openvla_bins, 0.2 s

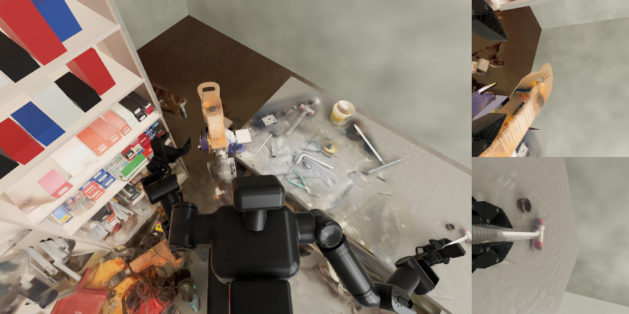R 977 403 1122, 87 -8 48, 32 84 -44, 20. L -265 -108 1182, 29 -69 67, 96 25 -16, 103. Camera 1218, -1 -46 -89

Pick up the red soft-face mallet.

127 128 128 128 128 128 0 128 128 128 128 128 128 255
